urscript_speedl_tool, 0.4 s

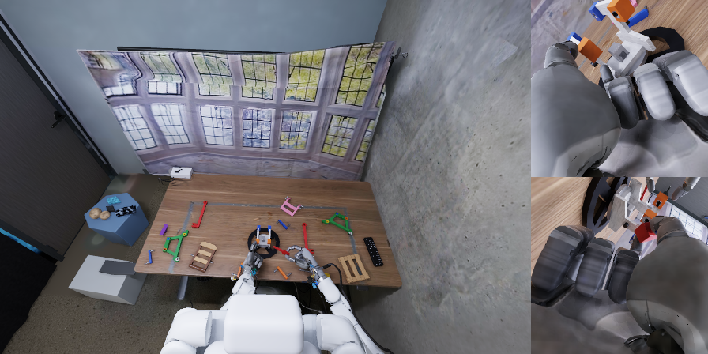R 129 1168 468, -96 25 15, -22 -28 -94, 13, tips -48 -157 229, -47 -177 229, -23 -147 130, -4 -151 127, 16 -156 123. L -33 1184 527, 52 -21 83, 11 98 17, 38, tips -69 143 224, -70 191 224, -30 149 127, -9 149 125, 11 154 120. Camera 1293, 1 76 65, 100 -1 0

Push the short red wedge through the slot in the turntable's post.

speedl(in_tool([0.000, 0.000, 0.000, 0.00, 0.00, 0.00]), a=5) # right
rq_move(255) # right
set_thumb([0.000, 0.000, 0.000]) # right
set_index([0.000, 0.000, 0.000]) # right
set_middle([0.000, 0.000, 0.000]) # right
set_ring([0.000, 0.000, 0.000]) # right
set_little([0.000, 0.000, 0.000]) # right
speedl(in_tool([0.001, 0.000, 0.027, 0.00, 0.01, 0.01]), a=5) # left
rq_move(157) # left
set_thumb([0.000, 0.000, 0.000]) # left
set_index([0.000, 0.000, 0.000]) # left
set_middle([0.000, 0.000, 0.000]) # left
set_ring([0.000, 0.000, 0.000]) # left
set_little([0.000, 0.000, 0.000]) # left
